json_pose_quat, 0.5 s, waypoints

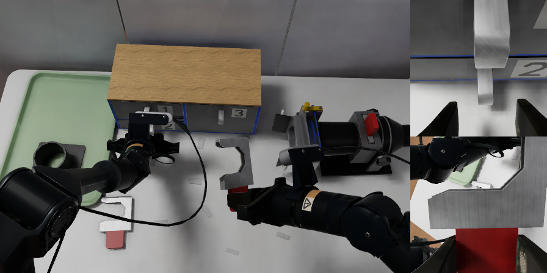R 199 -62 296, 32 70 -64, 37 -71 -60, 40. L 426 145 57, 70 -2 -71, -2 -100 1, 39. Camera -17 -7 956, 44 1 -90, 3 -100 0
{"right": {"position": [0.199, -0.062, 0.296], "rotation": [0.361, -0.898, -0.115, -0.223], "gripper": 0.040}, "left": {"position": [0.426, 0.145, 0.057], "rotation": [0.006, 0.925, -0.007, 0.381], "gripper": 0.039}}

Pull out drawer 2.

{"right": {"rotation": [0.361, -0.898, -0.114, -0.222], "gripper": 0.000}, "left": {"position": [0.449, 0.143, 0.033], "rotation": [0.004, 0.924, -0.008, 0.383], "gripper": 0.040}}
